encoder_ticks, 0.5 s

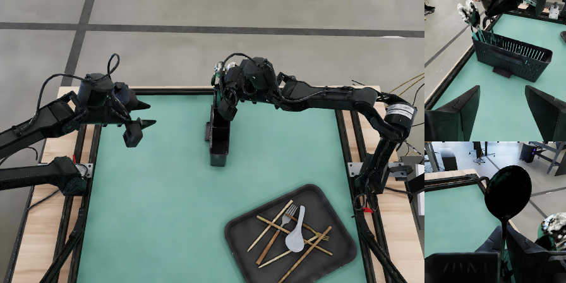R joints -30 103 71 6 -1 -6, 261 6 203, 43 78 -45, 90 -43 10, 5. L joints 40 53 41 -26 14 10, 156 206 221, 30 -75 -58, -93 -38 1, 50. Camera -298 21 1016, 42 0 -91, 0 -100 -1
1709,3225,2857,2114,2037,1977,5,2501,2649,2520,1753,2208,2160,50

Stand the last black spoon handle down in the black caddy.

1709,3251,2806,2191,2036,1976,0,2501,2649,2520,1753,2208,2160,50
